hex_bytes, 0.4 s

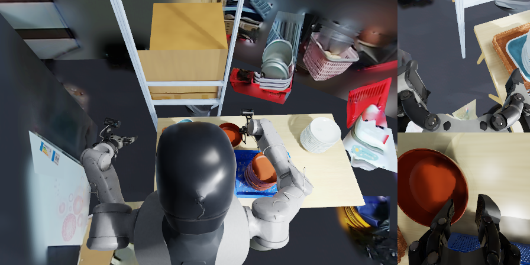R 291 1149 585, -12 92 38, 99 11 4, 36. L -362 993 489, 20 58 79, 97 1 -25, 121. Camera 1246, 1 89 45, 100 -2 0

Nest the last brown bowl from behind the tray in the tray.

7F47F78188007F9800B3A800800800800800800000
